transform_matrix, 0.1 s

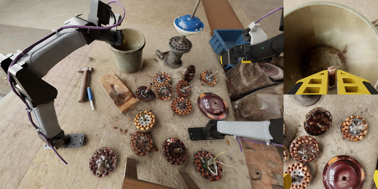R 277 -445 315, 46 -1 -89, 1 -100 1, 93. L 505 77 270, 70 -39 -60, -40 -91 11, 6. Camera -33 -5 617, 45 -5 -89, -5 -100 3
right matrix: 0.889 0.014 0.458 0.277 0.018 -1.000 -0.006 -0.445 0.458 0.014 -0.889 0.315; gripper: 0.093
left matrix: 0.588 -0.404 0.701 0.505 -0.162 -0.908 -0.387 0.077 0.793 0.114 -0.599 0.270; gripper: 0.006

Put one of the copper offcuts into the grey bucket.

right matrix: 0.888 0.014 0.459 0.277 0.019 -1.000 -0.006 -0.445 0.459 0.014 -0.888 0.315
left matrix: 0.537 -0.478 0.695 0.519 -0.240 -0.876 -0.417 0.072 0.809 0.057 -0.585 0.267; gripper: 0.000
